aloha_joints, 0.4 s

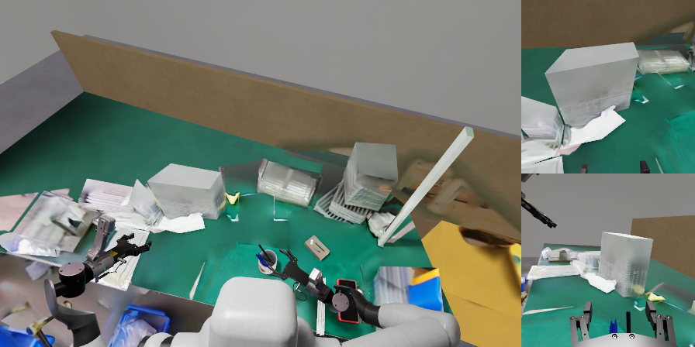R joints 47 67 -105 -109 36 -48 -14, 338 -69 197, 54 83 12, 83 -55 10, 70. L joints 22 41 -56 -118 -11 59 -72, 358 429 283, 75 -32 -58, -37 -93 3, 71. Camera -59 -8 1217, 62 1 -78, 3 -100 1
[0.388, 0.709, -0.975, -2.064, -0.200, 1.025, -1.250, 1.00, 0.812, 1.166, -1.835, -1.907, 0.621, -0.846, -0.244, 0.99]

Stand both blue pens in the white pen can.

done
